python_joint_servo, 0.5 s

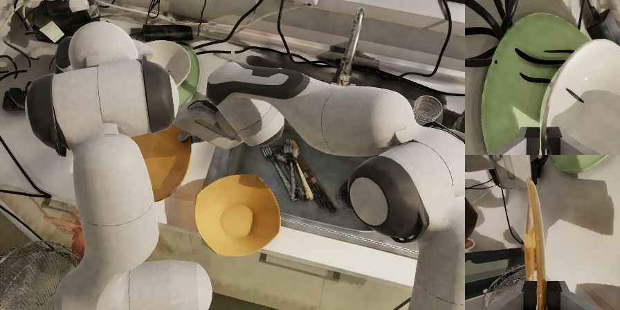R joints 18 37 31 -107 61 139 12, 400 295 351, -36 74 -57, 25 -51 -82, 8. L joints 19 32 6 -117 -64 150 67, 565 491 275, 41 -26 -87, 74 -46 49, 5. Camera -144 44 1415, 44 11 -89, 25 -97 0
right.servo_j([0.315, 0.647, 0.536, -1.864, 1.059, 2.430, 0.202])
right.gripper.move(0.008)
left.servo_j([0.337, 0.551, 0.105, -2.041, -1.119, 2.613, 1.173])
left.gripper.move(0.005)

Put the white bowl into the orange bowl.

right.gripper.move(0.000)
left.servo_j([0.306, 0.459, 0.107, -2.120, -1.097, 2.625, 1.130])
left.gripper.move(0.000)
